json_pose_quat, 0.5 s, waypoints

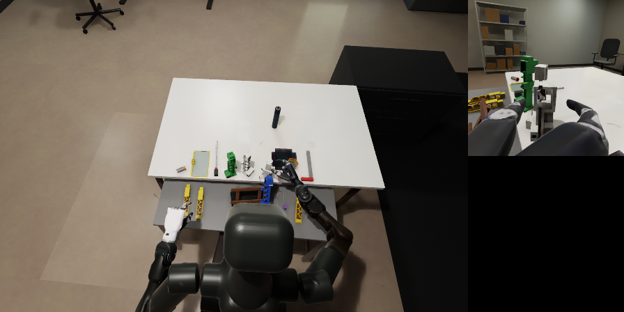R 570 -128 147, 37 93 0, 93 -37 4, 52, tips -10 77 175, -10 143 187, -17 88 124, -37 96 123, -56 103 119. L 308 263 163, 72 -44 -53, 63 10 77, 44, tips -11 89 166, -12 156 169, 6 108 114, 22 106 114, 43 109 112. Camera -90 49 1281, 53 3 -85, 6 -100 1
{"right": {"position": [0.570, -0.128, 0.147], "rotation": [0.383, -0.578, -0.409, -0.593], "gripper": 0.052, "thumb": [-0.010, 0.077, 0.175], "index": [-0.010, 0.143, 0.187], "middle": [-0.017, 0.088, 0.124], "ring": [-0.037, 0.096, 0.123], "little": [-0.056, 0.103, 0.119]}, "left": {"position": [0.308, 0.263, 0.163], "rotation": [0.464, 0.655, 0.579, 0.141], "gripper": 0.044, "thumb": [-0.011, 0.089, 0.166], "index": [-0.012, 0.156, 0.169], "middle": [0.006, 0.108, 0.114], "ring": [0.022, 0.106, 0.114], "little": [0.043, 0.109, 0.112]}}

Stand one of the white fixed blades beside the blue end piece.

{"right": {"position": [0.578, -0.104, 0.145], "rotation": [0.384, -0.577, -0.409, -0.594], "gripper": 0.058, "thumb": [-0.010, 0.078, 0.175]}, "left": {"rotation": [0.464, 0.654, 0.580, 0.141], "gripper": 0.050, "index": [-0.012, 0.155, 0.169]}}
